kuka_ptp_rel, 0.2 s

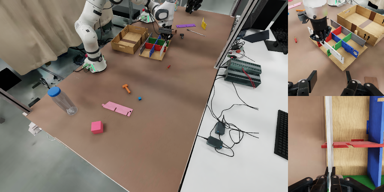R joints 63 39 -15 -90 11 129 128, 444 20 101, 2 0 -100, -99 -13 -2, 7. L joints -16 24 9 -90 -42 86 129, 543 283 305, -42 -57 -71, -80 60 -1, 60. Camera 852 -1152 858, -30 50 -81, 88 48 -2

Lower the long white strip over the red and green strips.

R: PTP_REL {A1 -0.03, A2 0.25, A3 0.08, A4 0.06, A5 0.03, A6 0.20, A7 0.03}
R: GRIP(0.1)
L: GRIP(59.9)
